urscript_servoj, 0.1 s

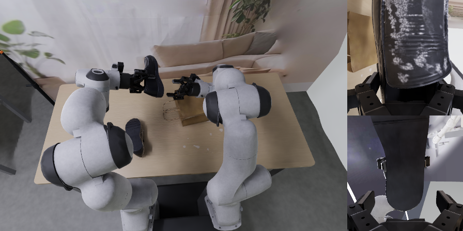R joints 13 27 -19 -122 96 57 -93, 493 8 329, -16 92 37, -17 35 -92, 85. L joints -1 -7 13 -131 -69 101 -16, 507 106 368, 15 -91 -38, 12 -36 92, 68. Camera -147 36 1157, 50 -3 -86, -8 -100 -1
servoj([0.2269, 0.4765, -0.3293, -2.1228, 1.6757, 0.9989, -1.6259]) # right
rq_move(0) # right
servoj([-0.0229, -0.1202, 0.2227, -2.2901, -1.2033, 1.7695, -0.2744]) # left
rq_move(51) # left

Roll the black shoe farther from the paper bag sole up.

servoj([0.2225, 0.4810, -0.3248, -2.1178, 1.6734, 0.9965, -1.6237]) # right
servoj([-0.0223, -0.1262, 0.2233, -2.2929, -1.2085, 1.7694, -0.2730]) # left
rq_move(171) # left
